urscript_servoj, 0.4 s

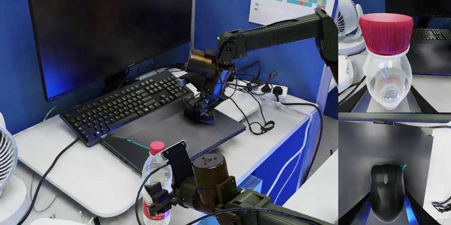R joints 38 120 104 -58 13 37, 396 -42 51, 33 0 -94, -2 -100 0, 56. L joints -3 20 5 -3 0 1, 253 286 77, 95 -6 -31, -6 -100 -1, 56. Camera -214 755 653, 59 -63 -51, -73 -68 0
servoj([0.6625, 2.0882, 1.8236, -1.0093, 0.2355, 0.6421]) # right
rq_move(92) # right
servoj([-0.0564, 0.3420, 0.0938, -0.0461, 0.0012, 0.0188]) # left
rq_move(91) # left

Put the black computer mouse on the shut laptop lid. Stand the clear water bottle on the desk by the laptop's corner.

servoj([0.6621, 2.0930, 1.8102, -0.9999, 0.2466, 0.6481]) # right
rq_move(28) # right
servoj([-0.0590, 0.3469, 0.0852, -0.0356, -0.0099, 0.0119]) # left
rq_move(1) # left
